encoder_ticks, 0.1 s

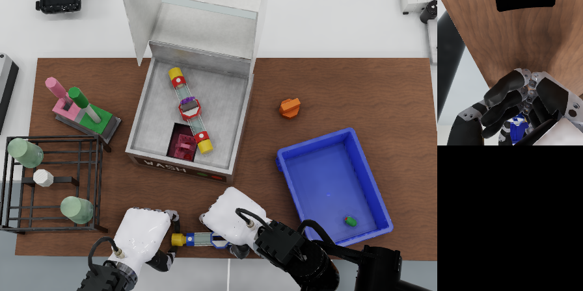R joints 23 -12 26 106 -128 38 -28, 234 28 49, -37 37 -85, 70 71 1, 36, tips -56 110 186, -63 170 204, -63 120 151, -83 124 141, -103 129 132. L joints 17 18 -44 -113 140 -9 32, 232 108 46, -5 -58 -81, 100 -9 1, 20, tips 36 116 188, 39 174 198, 43 127 147, 64 131 139, 85 135 132. Camera 159 4 976, 26 3 -96, 2 -100 -3
2304,1915,2338,3254,593,2481,1730,36,-56,110,186,-63,170,204,-63,120,151,-83,124,141,-103,129,132,2240,2255,1542,760,3635,1944,2414,20,36,116,188,39,174,198,43,127,147,64,131,139,85,135,132

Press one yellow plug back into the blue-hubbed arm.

2304,1915,2338,3254,594,2481,1730,0,-56,110,186,-63,170,204,-63,120,151,-83,124,141,-103,129,132,2234,2240,1552,763,3642,1940,2419,0,36,116,188,39,173,198,43,127,147,64,131,139,85,135,132
